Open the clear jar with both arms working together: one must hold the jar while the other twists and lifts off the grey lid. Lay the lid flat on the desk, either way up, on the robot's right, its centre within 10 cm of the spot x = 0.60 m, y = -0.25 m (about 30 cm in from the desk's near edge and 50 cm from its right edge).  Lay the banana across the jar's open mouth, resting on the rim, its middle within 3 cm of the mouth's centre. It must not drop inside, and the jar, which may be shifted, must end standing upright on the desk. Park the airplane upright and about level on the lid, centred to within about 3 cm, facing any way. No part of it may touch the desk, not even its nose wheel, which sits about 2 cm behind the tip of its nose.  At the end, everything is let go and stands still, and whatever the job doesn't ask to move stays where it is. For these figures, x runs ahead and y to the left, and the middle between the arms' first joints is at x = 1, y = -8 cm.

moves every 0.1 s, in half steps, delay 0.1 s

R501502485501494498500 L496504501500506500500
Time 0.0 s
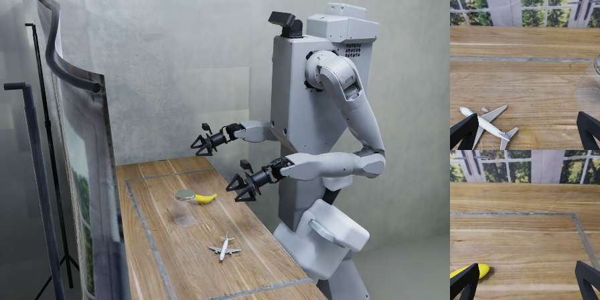C520 R458684757411535471468498595089e611675804 L501686640413538469466500594090e649674698

R505506468502488494500 L493510502500512500500
R507508439503476491500 L484514503499522502500
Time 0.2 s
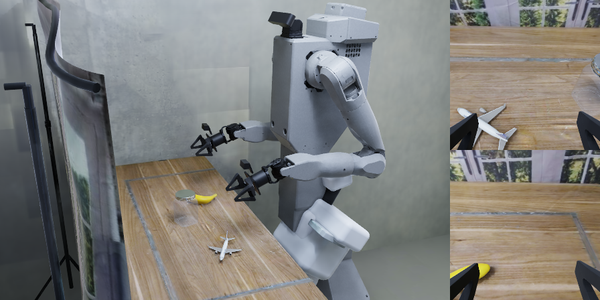C520 R459684753414538467463498593089e609675805 L499686642410537475473499596090e649674695

R505508419504466489500 L478520501499530502500
R505508402508460488500 L473524497497538503500
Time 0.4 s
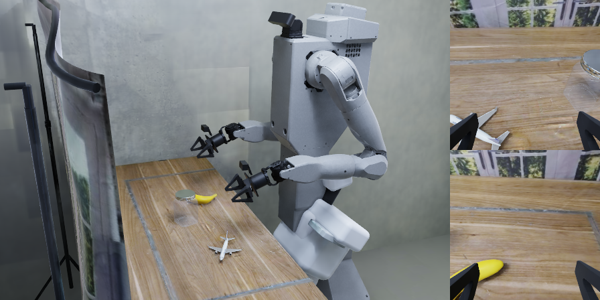C520 R460685746418541459455499589089e605676807 L498688644408536484482498598090e650675689

R503510395511456487500 L470526494497542503500
R503508397511458487500 L468530495497546503500
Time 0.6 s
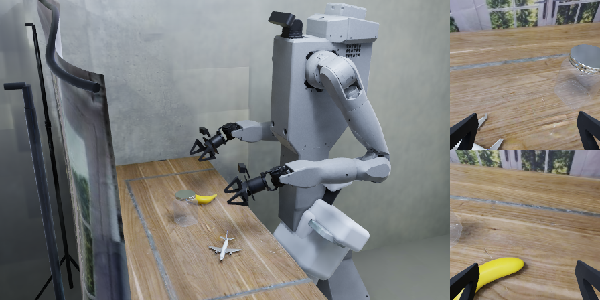C520 R462686734428547448441500581089e597678810 L495691644406535498497498600090e649675679

R497506412512464489500 L466528494497546503500
R496508420511468493500 L463530496497548503500
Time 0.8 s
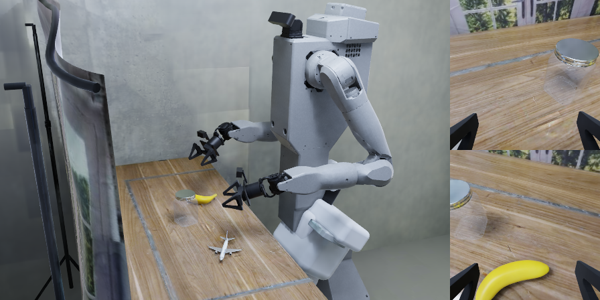C520 R462687725438552441431500573089e587680812 L492694644407533514514499599090e647674668

R500508422509468493500 L460532501498552506500
R499510430511470493500 L460532499499550504500
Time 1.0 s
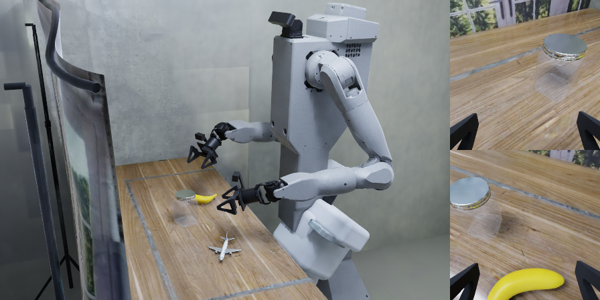C520 R463688716447555436423500564089e578681813 L489697646411531532534499594090e642674658

R496508433510472495500 L461528490499546504500
R495508437510474495500 L462520493501542504500
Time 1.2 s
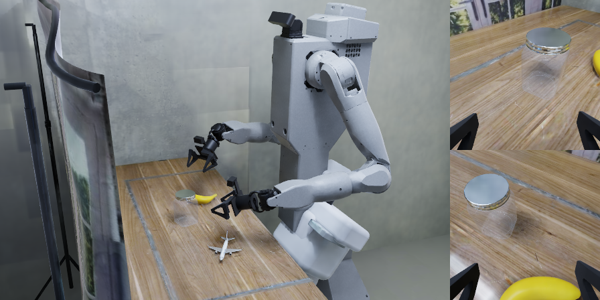C520 R463689708455558433417500556089e569681813 L486701647417530547550500587090e635673649

R495508437510476495500 L462520495501538504500
R494508439510478497500 L463520496501534503500
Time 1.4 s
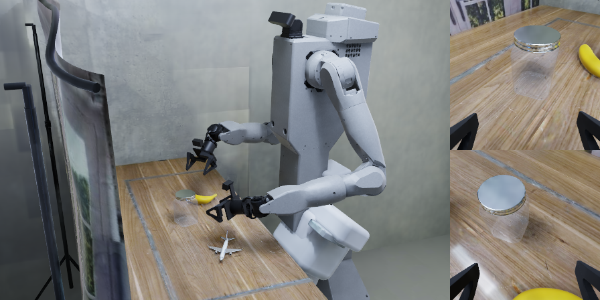C520 R464690702462562431413501548089e561681811 L482703647425529559562500578090e627673643

R494508440510478497500 L465520498501532503500
R493508449507482498500 L462514506501524503500
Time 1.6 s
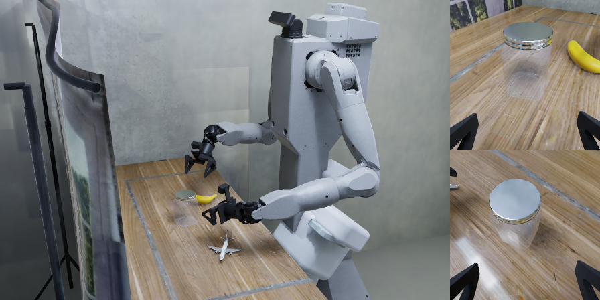C520 R464691695469564430409501541089e554680809 L480706648433528569571500570090e620673639

R488506455506486500500 L459514515499518502500
R489508464504492499500 L462512525499510502500
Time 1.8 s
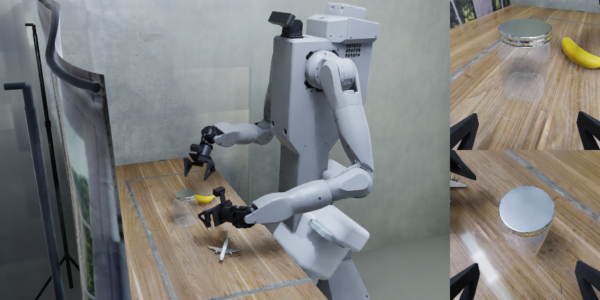C520 R463690690472565430407500537089e548680807 L476708649437528573576500565090e614673638

R490510473 L465510532
R496506486 L479504522
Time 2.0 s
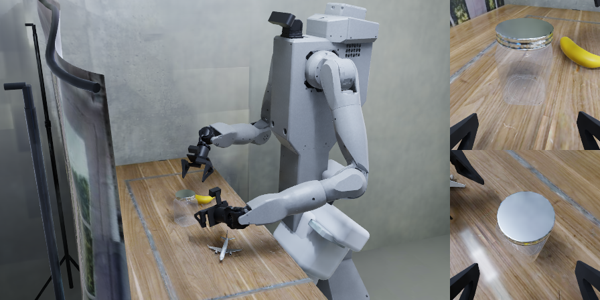C520 R461691688472566430407499536089e545679806 L473708651438528574577501564090e610673638

R505506493 L493502513
R504506499
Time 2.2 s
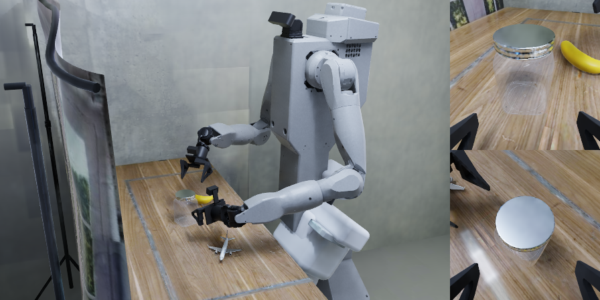C520 R461691687473566430407499536089e545680805 L472708654439527574577501563090e609674639

R504508501 L501504498
R504506501 L501504498
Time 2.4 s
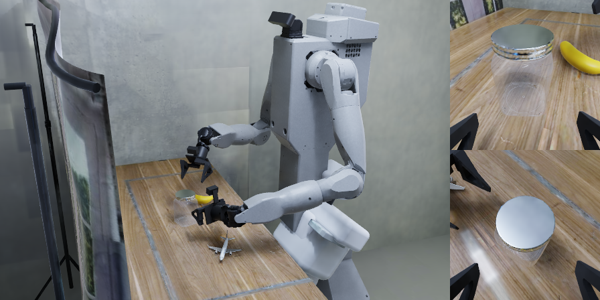C520 R461691687473566430407499536089e545680805 L472708654439527574577501563090e609674639

R504504499
hold
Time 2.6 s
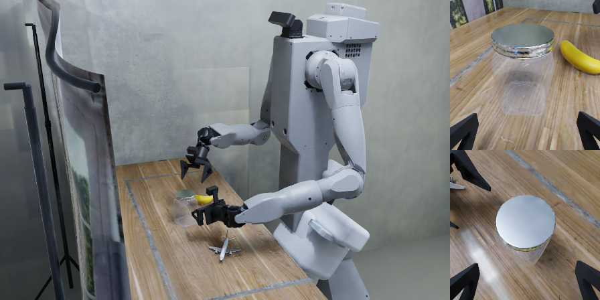C520 R461691687473566430407499536089e545680805 L472709654439527574577501564090e609674639

hold
hold
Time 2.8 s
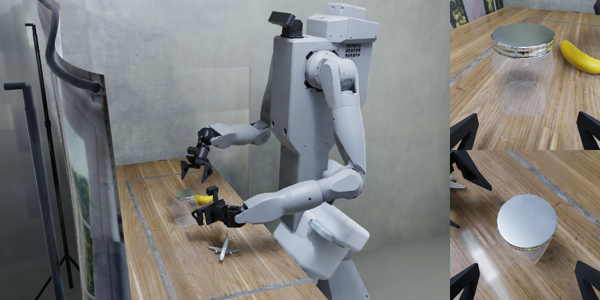C520 R461692687473566430406499535089e545680805 L472709654439527574577501564090e609674639

hold
L493502502
L485506505500504500500
L471510515500508500500
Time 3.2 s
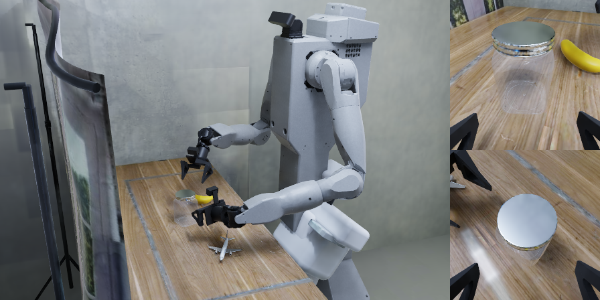C520 R461692687473566430406499535089e545680805 L471710653439528574577500564090e607674639

L456508529502512501500
L445506546501508503500
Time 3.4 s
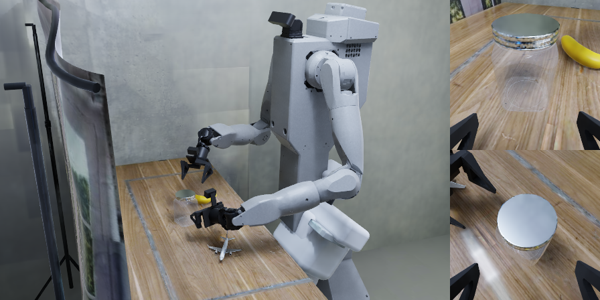C520 R461692687473566430406499535089e545680805 L468712655442528577580499560090e603674640

L445508559
L455510561
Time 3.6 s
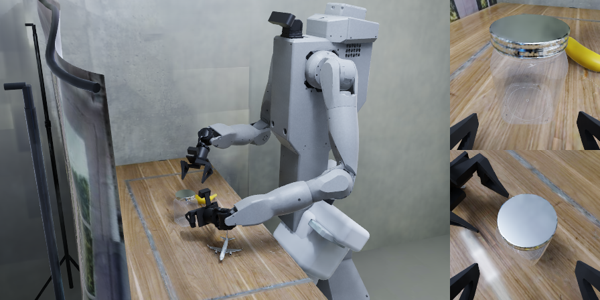C520 R461692687473566430406499535089e545680805 L462713660442528577580501560090e598675642

L465512558
L473510539
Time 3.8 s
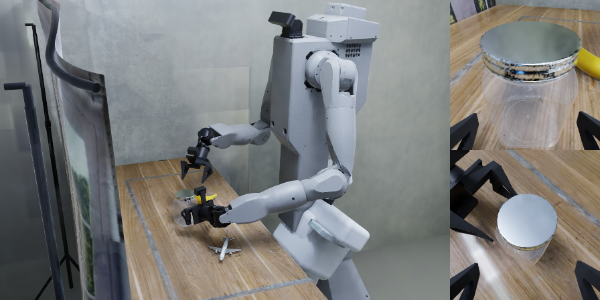C520 R461692687473566430406499535089e545680805 L459716667443528577581500559090e594676646

L480506527
L487498512
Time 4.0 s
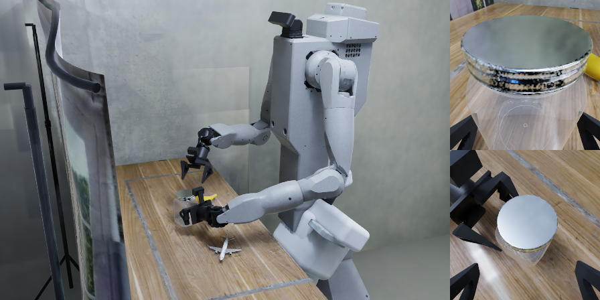C520 R461692687473566430406499535089e545680805 L458716670443528578581500559090e593676647

L492496504
L496498501
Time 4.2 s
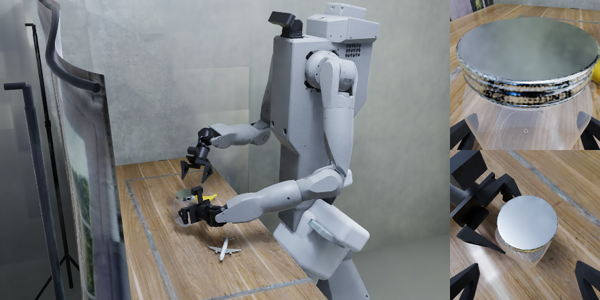C520 R461692687473566430406499535089e545680805 L457716670443528578581500559090e592676647

hold
L497496501
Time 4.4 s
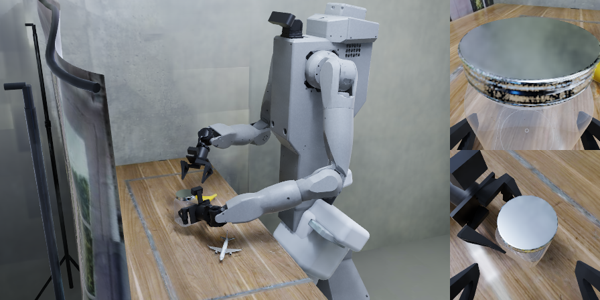C520 R461692687473566430406499535089e545680805 L457716669443528578581500559090e592676647

L499496502
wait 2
R497510497 L500500500500500500483
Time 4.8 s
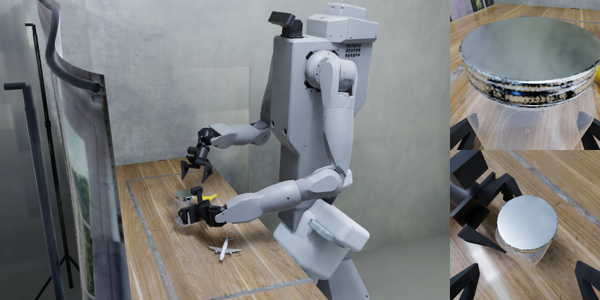C520 R461692687473566430406499535089e545680805 L457716670443528578581500559090e592676647

R494518492 L499500502500500500483
R491532482 L500500500500500500488
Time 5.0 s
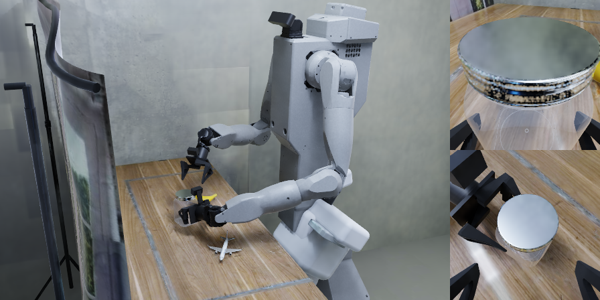C520 R461694686474567430406500535089e545680804 L457716670443528578581500559085e592676647

R488540474 L500500500500500500489
R481534457 L500500500500500500489
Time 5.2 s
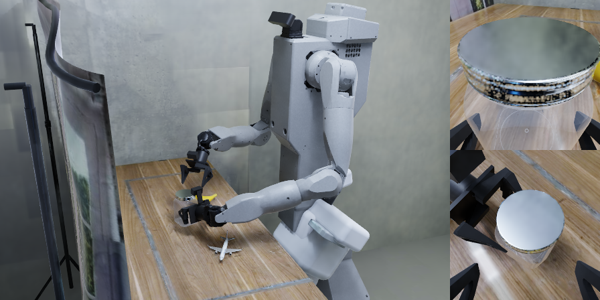C520 R461699684474567430406501535089e545680802 L457716670443528578581500559085e592676647

R473522444
R472502441
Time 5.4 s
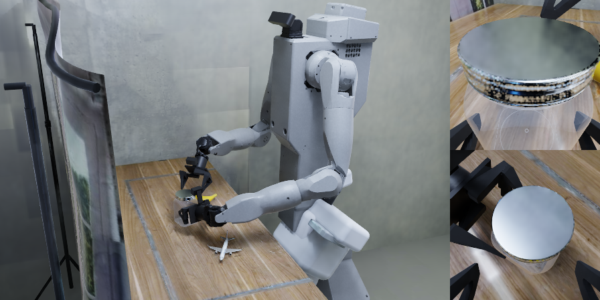C520 R459703679475568431406501535089e544680798 L457716670443528578581500559085e592676647

R474490448
R479490465
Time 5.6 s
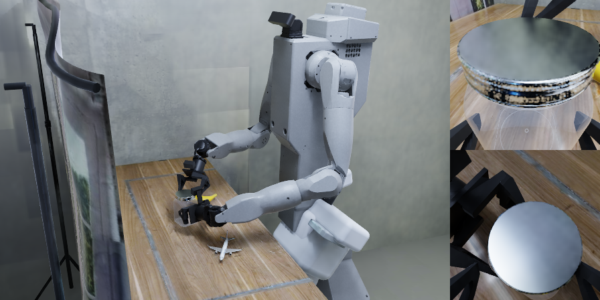C520 R457702674474567431407500535089e542680793 L456716668442528577580500560085e592676647

R485490469 L503500503
R491494482
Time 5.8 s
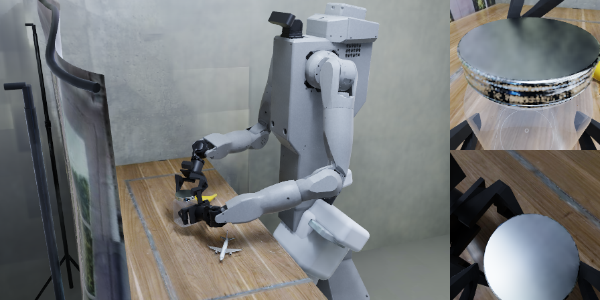C520 R456702671474567431406500535089e541680790 L457716669443528577580500560085e592676647

R496496492
R496498499
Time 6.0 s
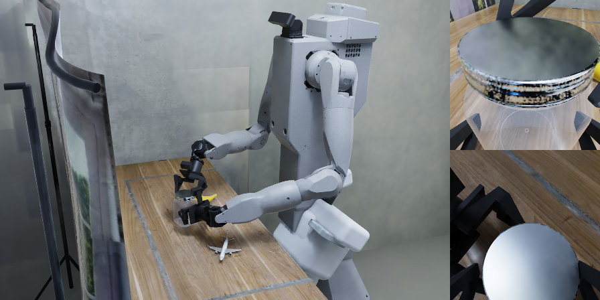C520 R456701671474567430406500535089e540680790 L457716669443528577580500560085e592676647

hold
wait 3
R500498500500500500481
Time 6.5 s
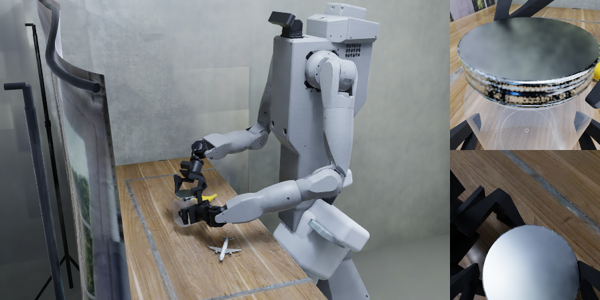C520 R455701670474567430406500535089e540680789 L457716669443528577580500560085e592676647

R500498500500500500481
R503498499500498500489
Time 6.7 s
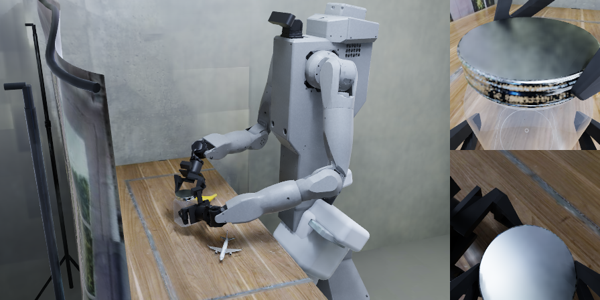C520 R455701671473567431407499536082e540680789 L457716669443528577580500559085e592676647

R503498499500498500489
R501498498500500500489
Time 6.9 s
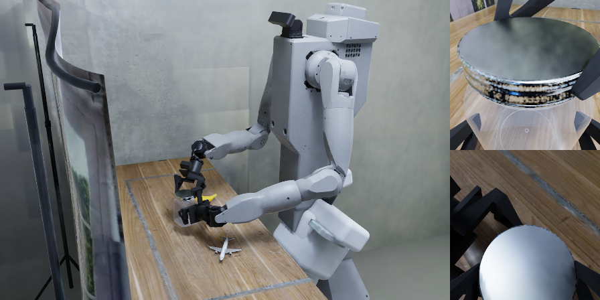C520 R455701671473567431406499535082e540680790 L457716669443528577580500559085e592676647

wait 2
R502500501500492500490
R502500501500484500490
R503498497498472499490
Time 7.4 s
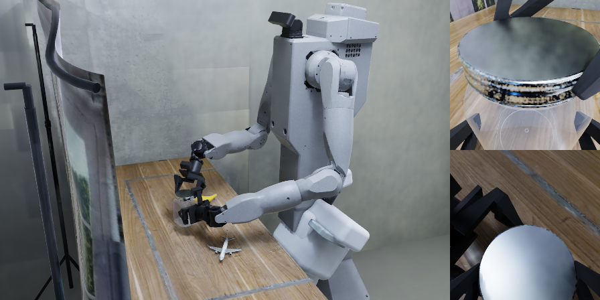C520 R455701671476567430405499531082e537679791 L457716669443527577580500559085e592676647

R503498499498464499490
R503498499500456500490
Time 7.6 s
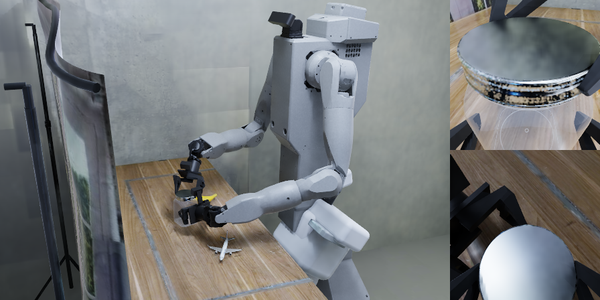C520 R455701671485567427402499519082e531676794 L457716669443527577580500559085e592676647

R502498501501452498490
R502498501501450498490
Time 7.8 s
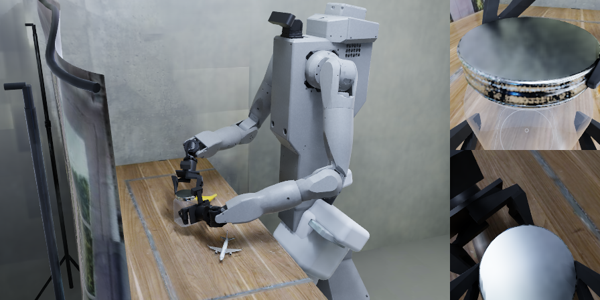C520 R455701671498567426400499502082e523672797 L457716669443527577581500559085e592676647

R501496498500450500490
R500498500500450500490
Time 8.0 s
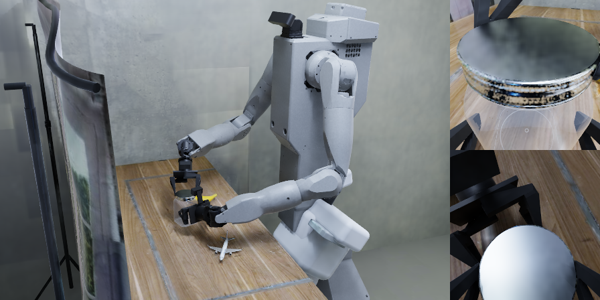C520 R455701671511567427401499484082e515668797 L457716669443527577581500559085e592676647

R503496499500448500490
R503498499500446500490
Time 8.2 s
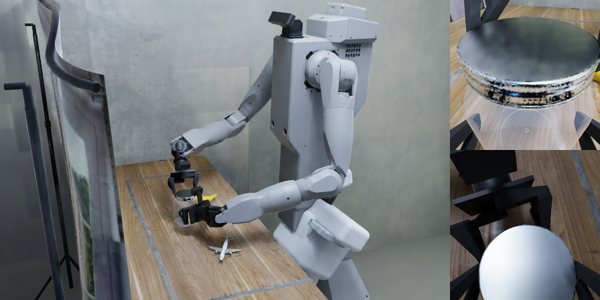C520 R456701671524567430406499466082e508664795 L457716669443527578581500559085e592676647

R503498499500446500490
R505496493501444498490
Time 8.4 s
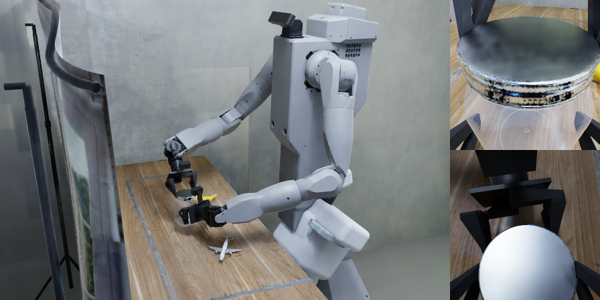C520 R456701672541567438417498444082e501658790 L457716670444528578581500558085e592676647

R505496493501442498490
R505494491501440498490
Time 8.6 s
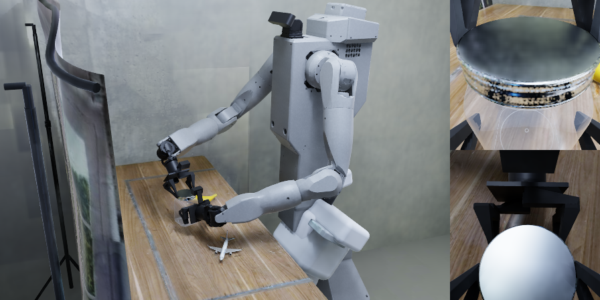C520 R456701672550568446428499431082e497655785 L457716670444528578581500558085e592676647

R508494490498440499490
R506474489498456499490
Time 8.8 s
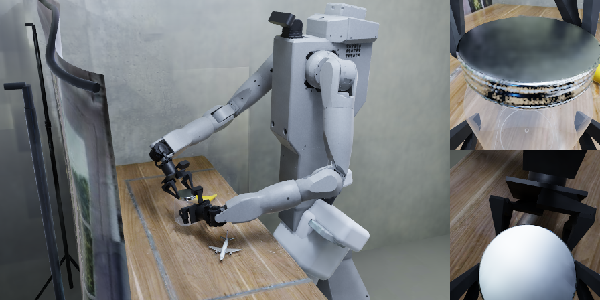C520 R456701672560568458444499417082e494651777 L457716670444528578581500558085e592676647

R506452489501472498490e465456473
R501452498499486497490e464460506
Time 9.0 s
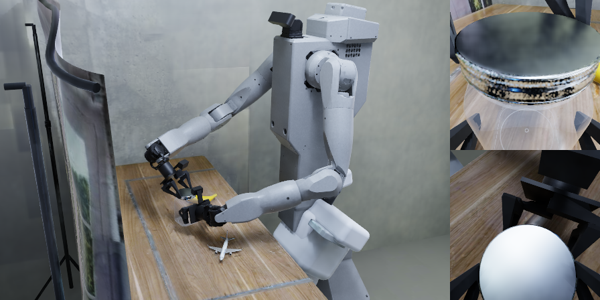C520 R456699672564568465452500412082e490647773 L457716670444528578581500558085e592676647

R492458512498494499490
R486480510 L505500504
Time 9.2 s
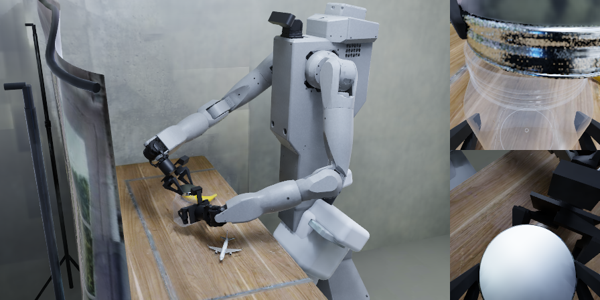C520 R458694672567568468457500410082e488644774 L457716669442528577580501560085e592676647

R488496509 L503500503
R495502502
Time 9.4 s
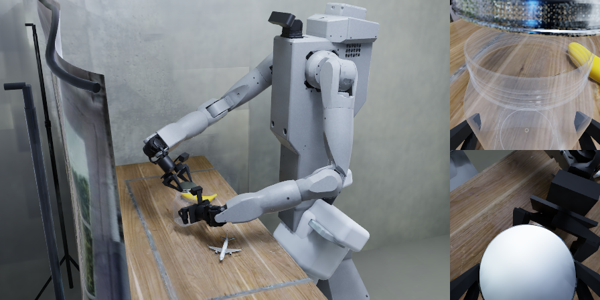C520 R457693673566568468457499410082e487644775 L457716670443528577580500559085e592676647

hold
hold
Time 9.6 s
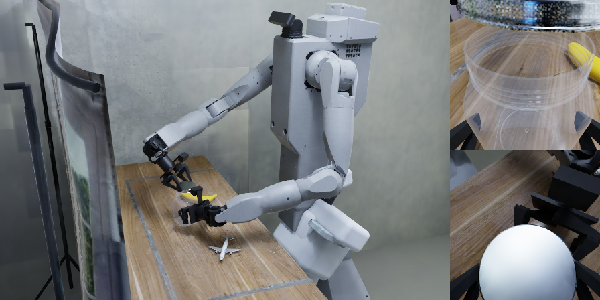C520 R456693673566568468456499410082e487644775 L457716670443528578581500559085e592676647

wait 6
R491500514500504500490 L500498500500500500514
R484500528500506500490 L500500500500500500506
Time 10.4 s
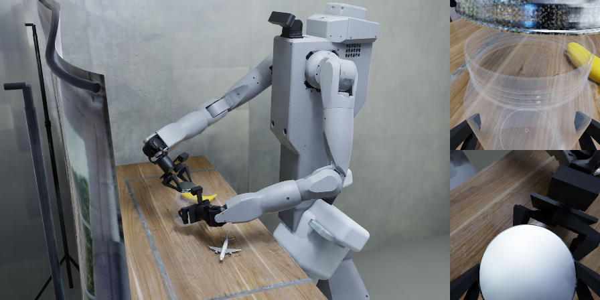C520 R456693673566568467456499410082e487644776 L457716670443528578581500559085e592676647

R467502563501510498490 L508496488500500500505
R455502586501514498490e481482583 L518492479
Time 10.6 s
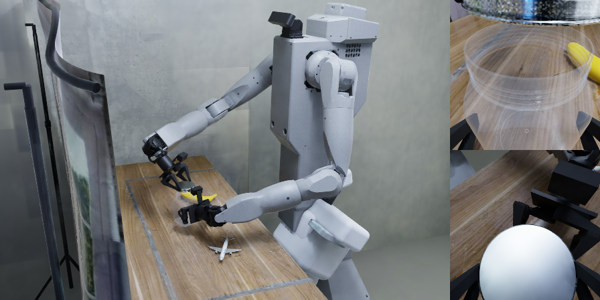C520 R454693677565567465453499412082e487644780 L457716670443528578581500559090e592676647

R438506616502520501490e481476608 L531484460
R421508640503522503490 L543480443
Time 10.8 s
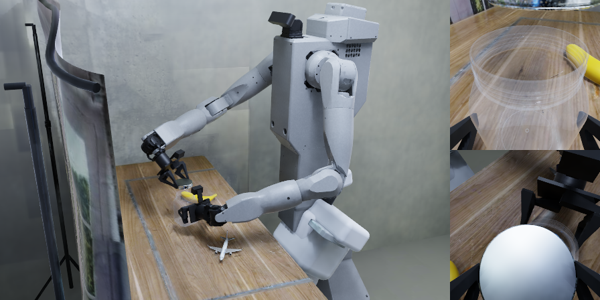C520 R450695687564566461448500415082e486643789 L458713667443526578581501559090e594676645

R413508645501524503490 L555472424494504494500
R422522642502524501490 L559464413491508490500
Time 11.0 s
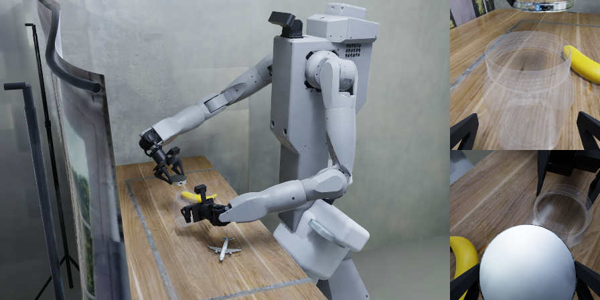C520 R440694701559567456441499420082e485641799 L464711661445528579582500557090e598674641

R434550632501522498490 L551464399479518486500
R442572622501522498490e509494552 L541470391470524483500
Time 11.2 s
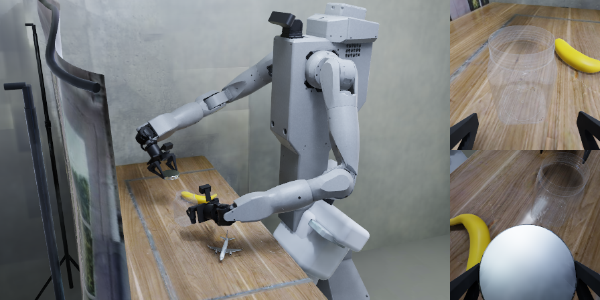C520 R432696714555567450434498425082e486640806 L470707653451534581585499552090e600671634

R466610583503514499490e508508507 L531472382463530485500
R481628548502506501490 L529470381460532486500
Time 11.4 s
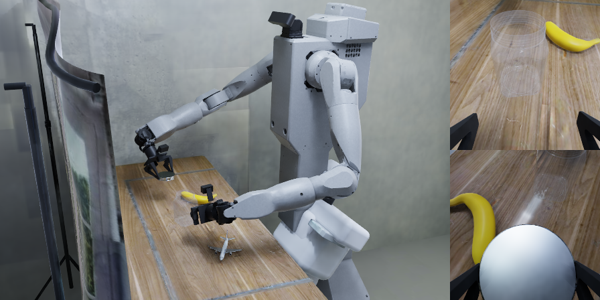C520 R428707724552567447430499429082e487641808 L474705642463547581591499542090e598665625

R495610509 L529474381458534487500
R508588488 L532478380455534488500
